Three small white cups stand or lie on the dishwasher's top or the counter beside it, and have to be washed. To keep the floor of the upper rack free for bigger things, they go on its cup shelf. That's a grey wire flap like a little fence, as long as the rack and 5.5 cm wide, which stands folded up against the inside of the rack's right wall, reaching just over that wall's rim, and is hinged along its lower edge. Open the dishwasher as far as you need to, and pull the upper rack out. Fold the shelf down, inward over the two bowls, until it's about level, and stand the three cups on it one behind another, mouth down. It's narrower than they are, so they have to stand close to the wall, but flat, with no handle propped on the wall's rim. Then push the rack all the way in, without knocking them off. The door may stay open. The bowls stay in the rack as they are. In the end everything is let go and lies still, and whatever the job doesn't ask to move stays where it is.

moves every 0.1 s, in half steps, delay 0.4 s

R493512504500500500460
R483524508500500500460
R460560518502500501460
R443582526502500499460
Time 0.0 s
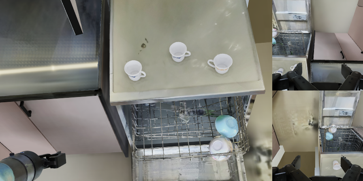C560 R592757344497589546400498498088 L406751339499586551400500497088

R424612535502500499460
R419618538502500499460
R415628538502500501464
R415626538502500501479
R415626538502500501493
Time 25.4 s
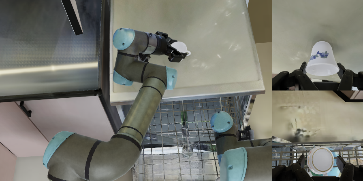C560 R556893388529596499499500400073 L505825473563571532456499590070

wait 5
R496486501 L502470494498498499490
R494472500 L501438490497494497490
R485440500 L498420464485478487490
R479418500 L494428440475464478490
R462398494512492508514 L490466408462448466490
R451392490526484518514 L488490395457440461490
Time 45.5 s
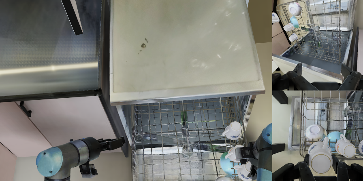C560 R560869362486599499495500600051 L437817376542577548409534525087

L472500496501514517500
L488500499500506506500
hold
hold
L499504498
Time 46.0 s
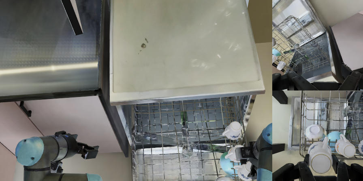C560 R560868362486599499495500600051 L418816374529586542416502555087

L499504498
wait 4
R494514500
R489528501
R477562500
R470584496502498501490
R479588494
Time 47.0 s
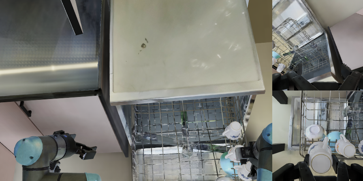C560 R560869363486599499495500600051 L417816374528587541417501556087

R495574495
R507554496
R507542496
R503528497
R501522496
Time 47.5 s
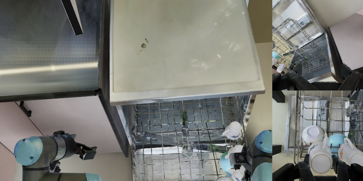C560 R557884363486599501495498600051 L417816374528587541417501556087

R499512498498500499523
R501508498498500499523
R501504498500500500523
R499504498500500500517
R499502498500500500505
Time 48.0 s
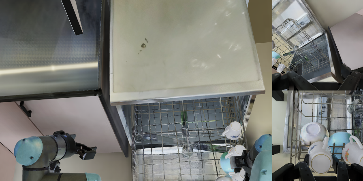C560 R558890363486599501495499600051 L417816374528587541417501556087

R499502498
hold
hold
hold
R501484498
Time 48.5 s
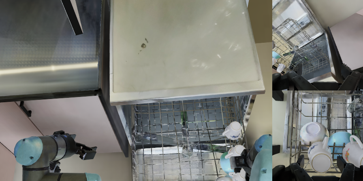C560 R558890363486599500495499600074 L417816374528587541417501556087

R502468499
R507430498500498500500
R509410496
R483424481508476494460
R454458464514456485460
R419496442522428479460
R406508436525422476460
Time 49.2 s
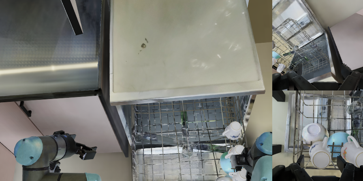C560 R558883362486599500494499600074 L417816374528587541417501556087

R397518430528414475460
R397520430526416474467
R397520430526414474476
R397520430526414474492
R397520430526414474500
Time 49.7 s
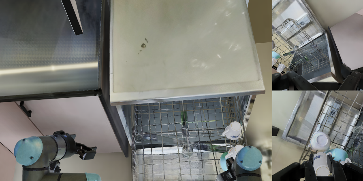C560 R545877353497599510453490587028 L417816374528587541417501556087

R397520430526416474500
R408530441523426477500
R422540451520436481500
R452562478512460487500
R469576498508476492500
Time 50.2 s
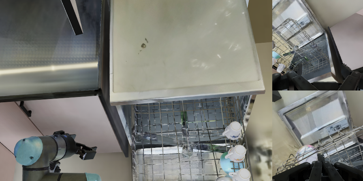C560 R521881337503595532407491536000 L417816374528587541417501556087

R489582518503492497500
R495576524
R500544531
R501520534502500501500
R499500533
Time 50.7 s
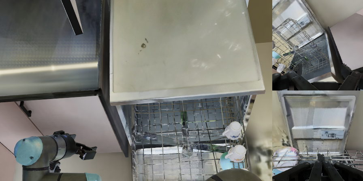C560 R508893331500590543400501499000 L417816374528587541417501556087

R499500535
R500500546504500501500
R498496558508500502500
R499496577512500501500
R498498582512500501500
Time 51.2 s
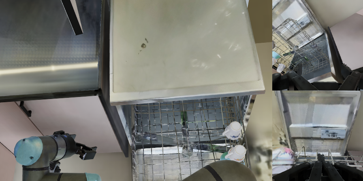C560 R507901338500590544400501497000 L417816374528587541417501556087

R499498601513502499500
R500498612513502499500
R499498624513500499500
R501500625514500502500
R499500624514500502500
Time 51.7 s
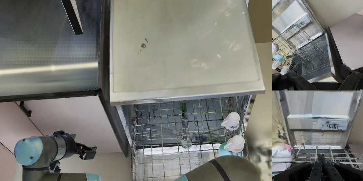C560 R507901352499587550400500497000 L417816374528587541417501556087

R499500624515500500500
R499498624513500499500
R501498625513500499500
R501498625512500501500
R500500627515500500500
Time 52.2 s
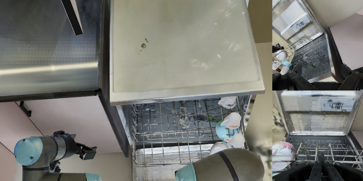C560 R506901379499581559400500498000 L417816374528587541417501556087

R501500625515500500500
R499500624515502500500
R501500615512500501500
R501500608510500501500
R501500585
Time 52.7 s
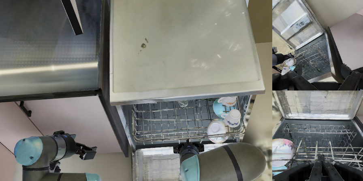C560 R506900407499574567400501497000 L417816374528587541417501556087

R500500573
R500502552
R502502544
R502502530
R502500521
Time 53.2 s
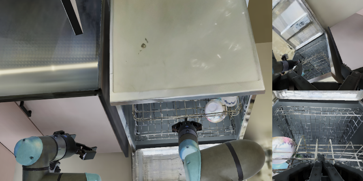C560 R505900431499569573400501497000 L417816374528587541417501556087

R501500511
R501500504
hold
hold
R501500502
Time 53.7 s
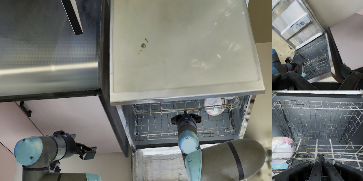C560 R505900439499569573400501498000 L417816374528587541417501556087

hold
R501500502
R501500502
R501502504
R501502504
hold
R501500502
hold
R501500502
R501500502
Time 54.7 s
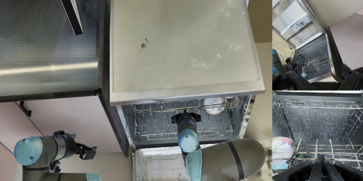C560 R505900440499569573400501498000 L417816374528587541417501556087

hold
R501500502
R501500502
R501500504
hold
R500500500
R500500500
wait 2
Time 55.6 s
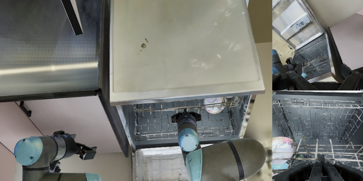C560 R505900441499569572400501497000 L417816374528587541417501556087

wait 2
R500492485
R502486471
R504470447
R506460433
R536440415506510500540
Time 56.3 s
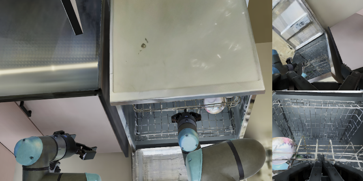C560 R505901441499569572400501497000 L417816374528587541417501556087

R564428406513520499540
R587416398515528500540
R587416396515528500540
R583420403515524500540
R581426410515524498540
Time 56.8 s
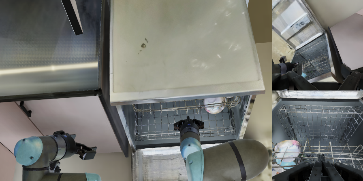C560 R510893427501568574400501501007 L417816374528587541417501556087

R559444438511516499537
R540460455506512500525
R516482481504504501513
R508490492
R502496501
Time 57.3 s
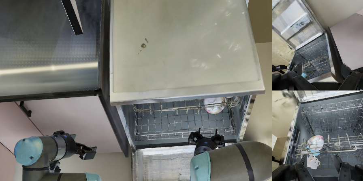C560 R528876406517559579402501520068 L417816374528587541417501556087

hold
hold
hold
hold
hold
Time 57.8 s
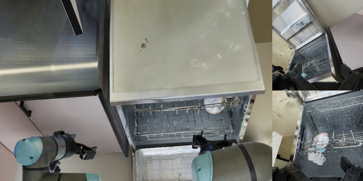C560 R532873402520557580403500524087 L417816374528587541417501556087

hold
hold
hold
hold
hold
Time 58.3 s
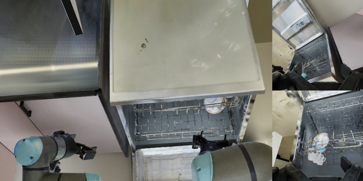C560 R532873402519557580403500524087 L417816374528587541417501556087

hold
hold
hold
hold
hold
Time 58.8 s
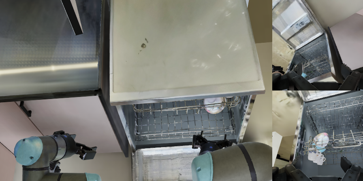C560 R532873402519557580403500524087 L417816374528587541417501556087

done
